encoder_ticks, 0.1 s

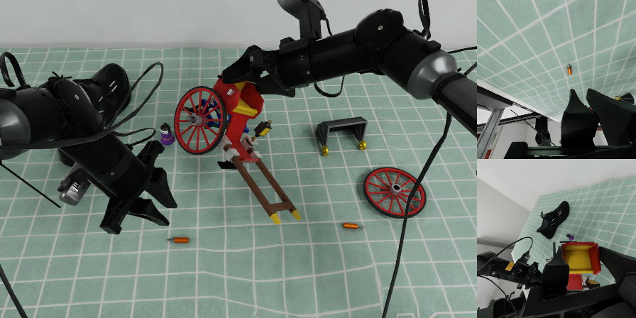R joints 19 126 -117 58 53 -24, 497 35 185, 29 80 -52, 46 -60 -66, 72. L joints -8 100 -67 -32 63 -63, 310 159 89, -8 -45 -89, 95 -31 8, 22. Camera 12 52 577, 63 -1 -77, -1 -100 1
2261,3477,717,2706,2649,1780,72,1954,3190,1285,1686,2767,1334,22

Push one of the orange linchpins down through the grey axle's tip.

2261,3477,717,2706,2649,1780,32,1955,3200,1278,1708,2792,1291,21
